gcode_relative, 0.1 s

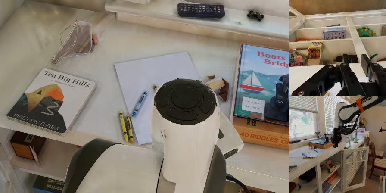R 492 40 98, 19 -1 -98, 6 100 0, 27. Camera 137 4 761, 64 19 -75, 29 -96 0

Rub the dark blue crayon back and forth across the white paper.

G91 G1 X14.4 Y2.7 Z-0.4 A-0.1 B-1.1 C-1.0 S28.4
